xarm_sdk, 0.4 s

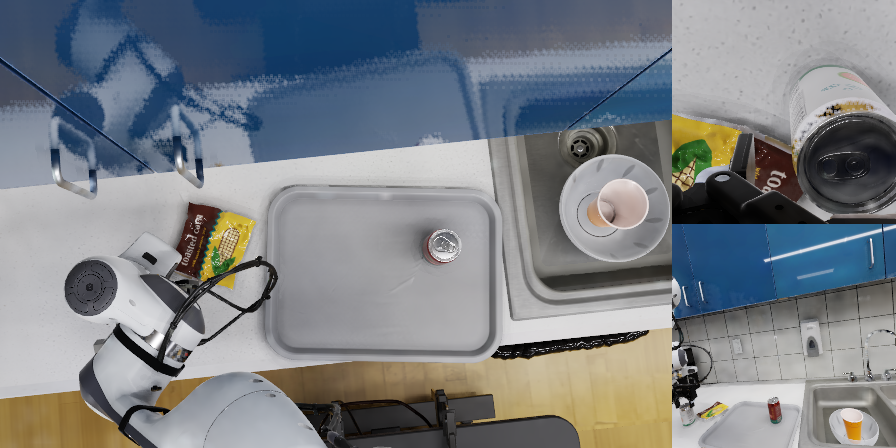R 464 359 95, -3 -1 -100, -3 100 -1, 88. Camera 421 71 1372, 10 -1 -99, -11 -99 0
arm.set_servo_cartesian([464.2, 359.4, 94.8, -179.2, -1.6, -178.5])
arm.set_gripper_position(848)

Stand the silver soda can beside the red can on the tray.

arm.set_servo_cartesian([469.5, 365.0, 79.0, -180.0, 0.0, -178.6])
arm.set_gripper_position(327)
